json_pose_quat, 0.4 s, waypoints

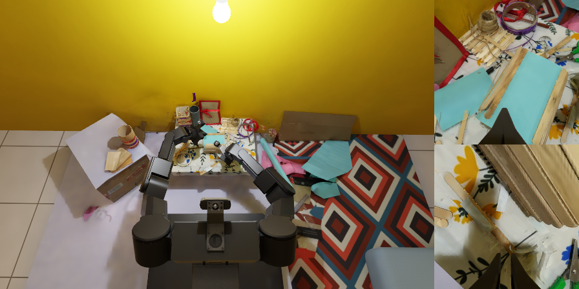R 509 -63 38, 22 15 -96, 79 -60 9, 9. L 613 61 126, 39 -69 -62, -87 -49 0, 0. Camera -115 -2 1321, 49 0 -87, 0 -100 1
{"right": {"position": [0.509, -0.063, 0.038], "rotation": [0.016, -0.885, -0.445, -0.134], "gripper": 0.009}, "left": {"position": [0.613, 0.061, 0.126], "rotation": [0.221, 0.777, -0.452, 0.378], "gripper": 0.000}}

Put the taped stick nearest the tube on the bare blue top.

{"right": {"position": [0.508, -0.055, 0.046], "rotation": [0.011, -0.938, -0.311, -0.152], "gripper": 0.008}, "left": {"position": [0.612, 0.061, 0.126], "rotation": [0.220, 0.777, -0.451, 0.379]}}
